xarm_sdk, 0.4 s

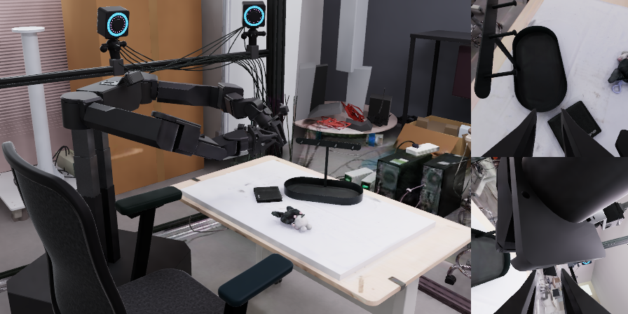R 607 71 234, 77 64 4, 14 -22 97, 25. L 627 132 198, 68 -5 -73, -11 -99 -3, 26. Camera 1049 -1623 797, -31 89 -34, 95 33 0
right.set_servo_cartesian([606.9, 71.1, 233.6, 87.8, -14.8, 130.3])
right.set_gripper_position(214)
left.set_servo_cartesian([626.5, 131.9, 197.6, -177.7, -43.3, -7.9])
left.set_gripper_position(225)

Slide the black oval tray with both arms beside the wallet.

right.set_servo_cartesian([640.4, 114.1, 202.1, 88.8, -4.4, 136.5])
right.set_gripper_position(225)
left.set_servo_cartesian([688.9, 215.4, 232.2, -179.6, -36.9, -0.2])
left.set_gripper_position(220)
